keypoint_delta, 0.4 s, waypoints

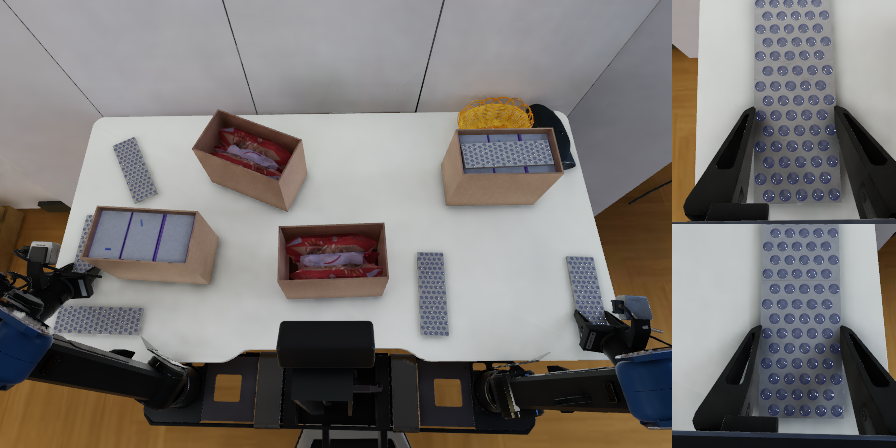R 504 849 149, 4 69 72, 100 0 -5, 56. L -555 849 254, 2 70 72, 100 0 -2, 56. Camera 861, -1 92 38, 100 2 0

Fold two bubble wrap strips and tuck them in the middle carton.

R498473499508503497490503499 L500470499493503497510504496
